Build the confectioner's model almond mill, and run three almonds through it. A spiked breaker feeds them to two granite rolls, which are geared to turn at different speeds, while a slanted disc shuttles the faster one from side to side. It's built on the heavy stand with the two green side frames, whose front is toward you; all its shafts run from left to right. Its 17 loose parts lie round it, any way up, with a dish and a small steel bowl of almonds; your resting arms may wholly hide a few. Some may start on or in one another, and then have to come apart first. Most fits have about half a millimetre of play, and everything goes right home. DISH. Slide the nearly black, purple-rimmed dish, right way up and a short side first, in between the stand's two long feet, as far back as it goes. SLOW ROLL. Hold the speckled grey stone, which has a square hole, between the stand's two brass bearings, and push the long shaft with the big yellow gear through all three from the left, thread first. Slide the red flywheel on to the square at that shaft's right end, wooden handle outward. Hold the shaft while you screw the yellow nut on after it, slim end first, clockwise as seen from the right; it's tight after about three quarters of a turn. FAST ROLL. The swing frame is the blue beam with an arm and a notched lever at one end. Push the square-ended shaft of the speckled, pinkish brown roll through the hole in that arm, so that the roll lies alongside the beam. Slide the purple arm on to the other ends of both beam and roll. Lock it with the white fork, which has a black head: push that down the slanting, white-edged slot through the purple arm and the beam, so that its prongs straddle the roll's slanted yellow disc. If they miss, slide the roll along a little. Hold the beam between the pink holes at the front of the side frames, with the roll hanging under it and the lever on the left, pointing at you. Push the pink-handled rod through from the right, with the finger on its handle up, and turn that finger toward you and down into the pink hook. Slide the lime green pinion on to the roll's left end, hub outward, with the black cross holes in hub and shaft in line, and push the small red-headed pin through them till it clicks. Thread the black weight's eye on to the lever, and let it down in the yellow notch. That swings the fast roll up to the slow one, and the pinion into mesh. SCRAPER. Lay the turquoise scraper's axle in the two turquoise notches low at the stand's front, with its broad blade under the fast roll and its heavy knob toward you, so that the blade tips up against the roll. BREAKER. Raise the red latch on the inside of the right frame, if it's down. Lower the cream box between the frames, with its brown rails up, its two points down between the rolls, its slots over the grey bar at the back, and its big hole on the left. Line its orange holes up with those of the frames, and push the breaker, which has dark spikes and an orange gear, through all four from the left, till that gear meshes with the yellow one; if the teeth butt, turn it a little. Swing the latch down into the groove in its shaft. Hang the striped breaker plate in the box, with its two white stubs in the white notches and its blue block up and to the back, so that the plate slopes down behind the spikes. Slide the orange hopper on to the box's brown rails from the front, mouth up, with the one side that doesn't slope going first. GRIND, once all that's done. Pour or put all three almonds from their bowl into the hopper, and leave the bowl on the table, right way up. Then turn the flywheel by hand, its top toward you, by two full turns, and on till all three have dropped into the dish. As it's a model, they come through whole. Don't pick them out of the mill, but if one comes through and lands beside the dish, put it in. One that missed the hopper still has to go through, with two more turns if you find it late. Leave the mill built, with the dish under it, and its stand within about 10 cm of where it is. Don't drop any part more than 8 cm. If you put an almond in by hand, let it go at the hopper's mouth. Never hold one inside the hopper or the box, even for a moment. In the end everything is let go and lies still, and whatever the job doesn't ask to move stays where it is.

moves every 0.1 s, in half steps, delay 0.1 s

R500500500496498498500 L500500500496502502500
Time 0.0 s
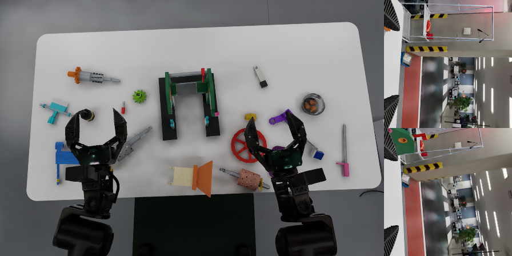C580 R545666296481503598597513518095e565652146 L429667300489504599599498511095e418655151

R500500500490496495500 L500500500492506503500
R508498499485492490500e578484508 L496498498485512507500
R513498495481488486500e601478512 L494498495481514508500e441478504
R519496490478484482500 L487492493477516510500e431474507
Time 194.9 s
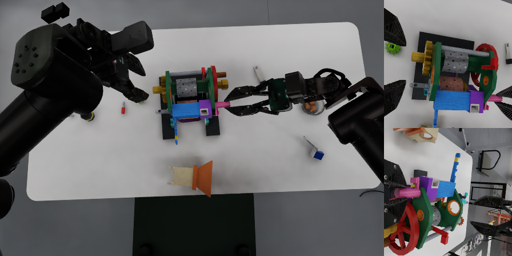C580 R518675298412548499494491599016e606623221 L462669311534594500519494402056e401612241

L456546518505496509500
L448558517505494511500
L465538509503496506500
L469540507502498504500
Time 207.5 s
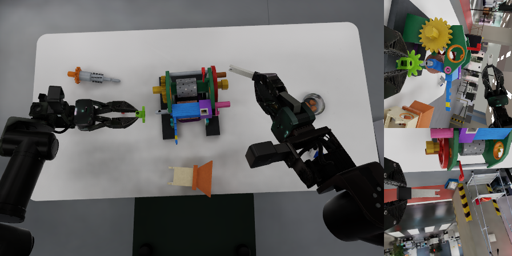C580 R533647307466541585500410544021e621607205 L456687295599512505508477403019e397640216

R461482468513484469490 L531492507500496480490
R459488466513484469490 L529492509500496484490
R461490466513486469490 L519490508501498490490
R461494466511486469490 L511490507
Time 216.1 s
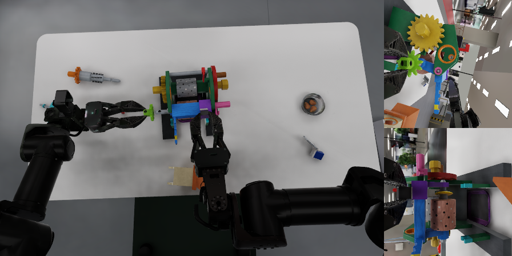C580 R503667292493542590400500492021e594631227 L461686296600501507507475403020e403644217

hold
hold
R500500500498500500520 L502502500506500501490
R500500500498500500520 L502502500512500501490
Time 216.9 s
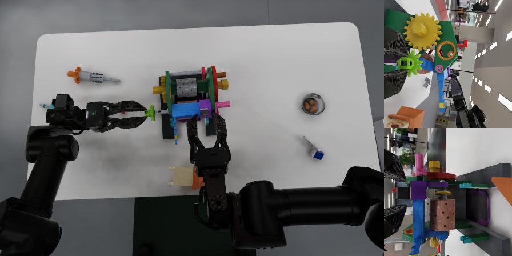C580 R503667292493542590400500492038e594631227 L462687296600500507507489401020e408644220

L508502503502500500490
L506502503488500499490
R501496490 L504500498498500500490
R502490478 L502502498510500501490
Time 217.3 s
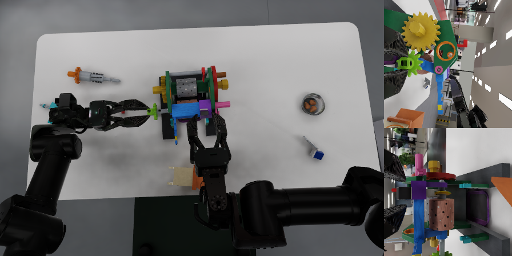C580 R503667291493542590400500492038e594631227 L464687296600500507506489401020e410645221

R504484462e508512481 L502502498514500501490
R505482450e509516475 L504500502514498501490e507498507
R506492436488492501500 L502500500502500500490
R509502429480482502500 L500504498488502501490
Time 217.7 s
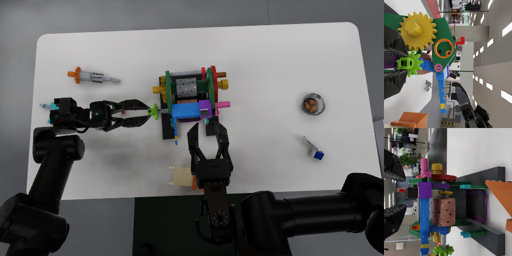C580 R504664281490546589401500489038e597631224 L465687296600499507507496400020e411645222

R514506443476478504500 L496500500492500501490
R516512457471478505500 L494500497
R519510470473482509500e562446464 L496502498
R521512470473484511500e558446458 L496502500
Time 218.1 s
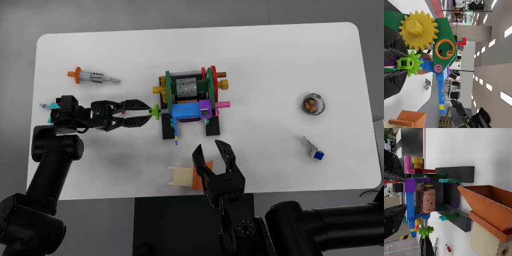C580 R505667270474562574404490474038e608622218 L465687296600500507507492401020e409645221

R526520464471488513500 L496502500
R528520465473490513500 L496502500
R528520463472492517500
R528520461472494519500
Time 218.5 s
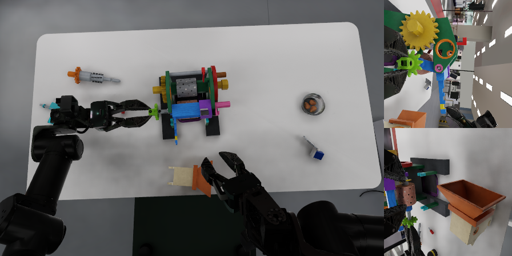C580 R509673260457573553410469469038e619609207 L464687296600500507507492401020e409644221

R528520457472496519500
R529520455474498522500
R530520457474502524500
R530524457474504524500
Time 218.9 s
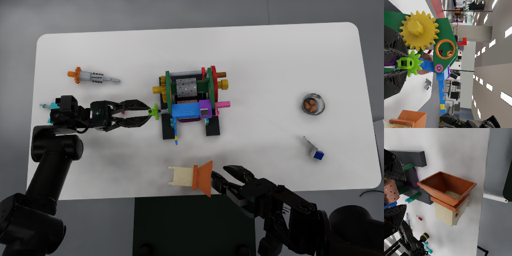C580 R513675252444573539417450474038e625599197 L464687296600500507507492401020e409644221

R528522461476508524500
R526522460475510526500
R521522468479510526500
R520524476482512524500
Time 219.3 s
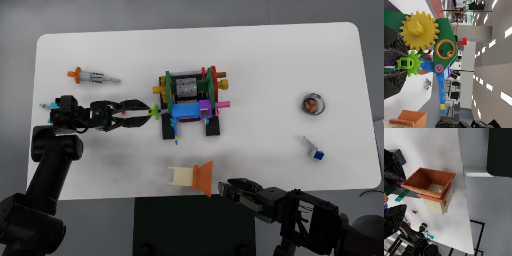C580 R516678244431565531429430488038e627593189 L464687296600500507507492401020e409644221

R514522483484510519500
R509520489488510515500
R502514496493508513500
R498516496491506511500
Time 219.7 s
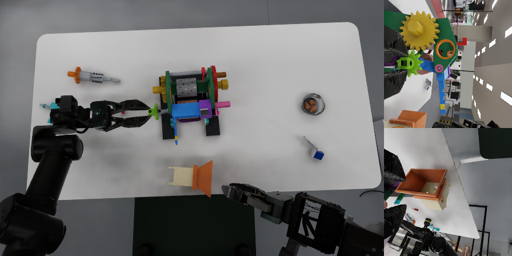C580 R517681243424557531439420499038e627593188 L464687296600500507507492401020e409644221

R492514501495506510500
R490512503497504506500
R488510499495502506500
R490508503497504506500
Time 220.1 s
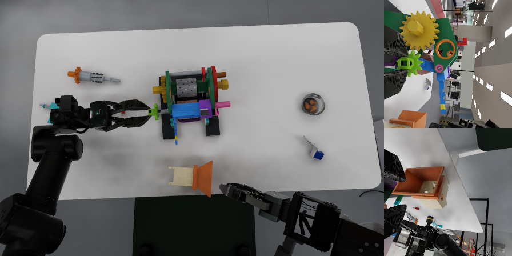C580 R515682244422554532444417502038e627595189 L464687296600500507507492401020e409644221

R490510503497504506500
R494508497
R498504498
Le492494503
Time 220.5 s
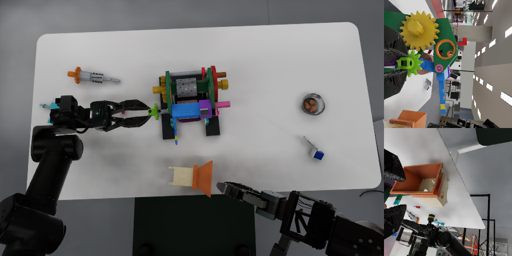C580 R514683244421553532445416504038e626597190 L464687296600500507507492401020e409644221

Le492494503
L502504496
hold
hold
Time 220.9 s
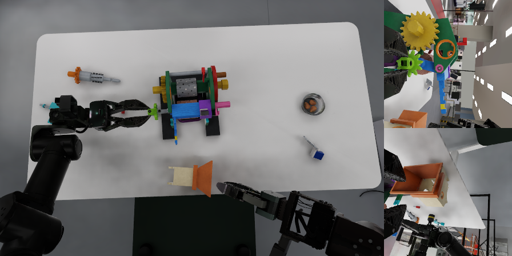C580 R514683244421553532445416504038e626597190 L464687296600500507507492401020e409644222

hold
hold
hold
hold
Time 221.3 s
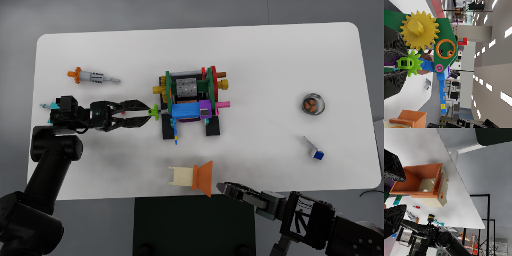C580 R514683244421553532445416504038e626598191 L464687296600500507507492401020e409644222

R487510505 L516498502
R477516510 L530498503
R479512506 L528500499
R483510506 L516500498
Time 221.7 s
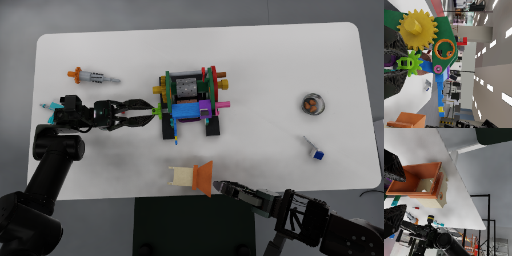C580 R510685245421553532445416504038e625601193 L468687297600500507507492401020e408644221

R483510506 L514500499
R485508507 L514500497
R487508505 L512500499
R489508505 L512500499
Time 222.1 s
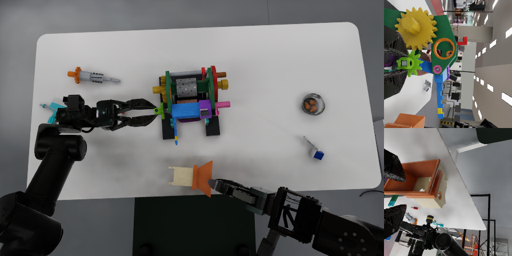C580 R508687247422553532445416504038e624605195 L469687297600501507507493401020e408644221

R490506503 L508500499
R490508503 L508500499
R492506503 L508500499
R496502502500500500462 L508500499
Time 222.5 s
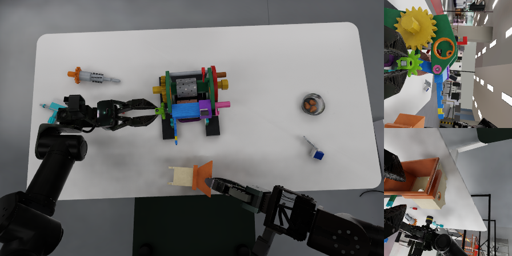C580 R505689247421553532445416504038e623607197 L469687297600500507507493401020e409644221

R500500502500500498462 L506500499
R500500500500500500472 L504500498
R498498500502500500491
hold
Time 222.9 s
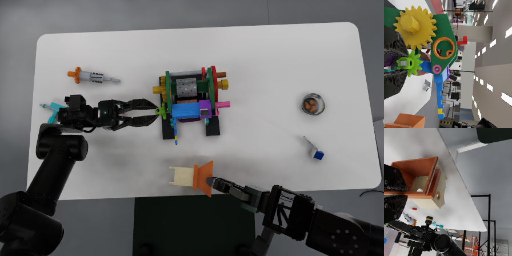C580 R505689247422553532445417504005e623607197 L470687297600500507507492401020e409644221

hold
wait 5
R500492502 L504500500494500499490
R500484502 L506498501488500501490
R502480502 L502498498488500501490
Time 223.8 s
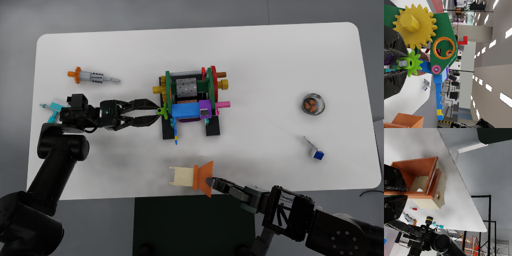C580 R506688247422554532444417505005e623607197 L472687297600500507507487401020e408644221

R500478504 L498498500490500501490
R500482504 L500500500492500499490
R498482504
R498480504
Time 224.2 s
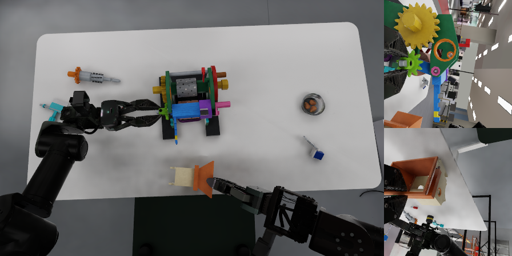C580 R506686247422554532444417505005e624605196 L472687297600500507507482402020e406644220

R498480504
R498488504
R498492502
R498494502
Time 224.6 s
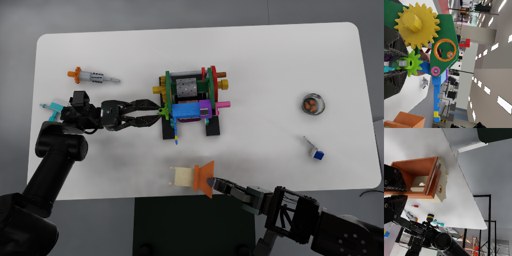C580 R506684247422554532444417504005e624604195 L472687297600500507507482402020e406644220

R498494502
R500494504
R500494504
R500496502
R498496502
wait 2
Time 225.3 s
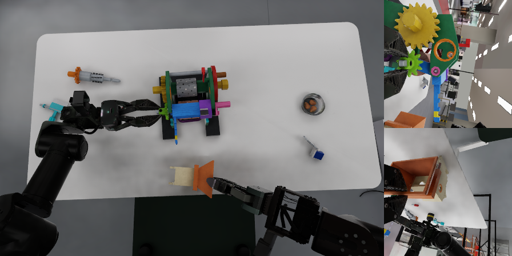C580 R506683247422553533445417504005e624604195 L472687297600500507506482402020e406644220

hold
hold
R500490500 L500498502500500500514
R500480500 L500500502500500500514
R500474500 L500500500500500500511
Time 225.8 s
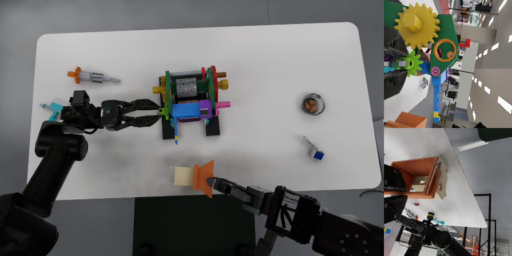C580 R505681247422553533445417504005e625603195 L472687297600500506506482402028e406644220

R500474500 L500500500500500500505
R500474500
R500476500
R502476500
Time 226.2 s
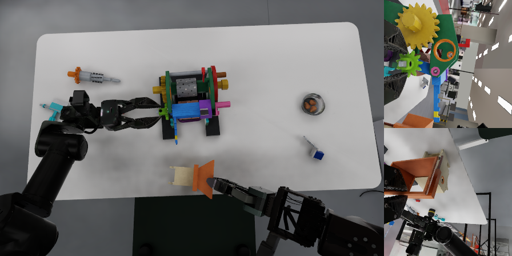C580 R505675247422553533445417504005e626600194 L472687297600500506506482402032e406644220

R502474500
R500474502 L488500499
R500474502 L478500498
R500484500 L482500502
